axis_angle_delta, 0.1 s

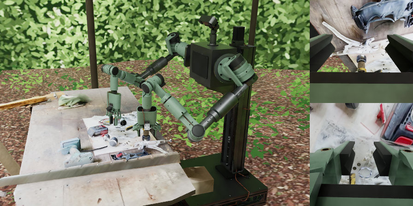R 558 -127 91, 7 4 -100, 55 -83 1, 27. L 457 232 151, -12 -38 -92, 95 -31 0, 70. Camera 943 1676 888, -32 -88 -34, -94 35 0

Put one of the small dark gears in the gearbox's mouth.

right position: -4.9 2.6 -1.0; rotation: -0.48 0.71 0.52 4.1; gripper: 2.0
left position: 0.0 0.0 0.0; rotation: -0.48 -0.24 -0.84 0.1; gripper: 7.1
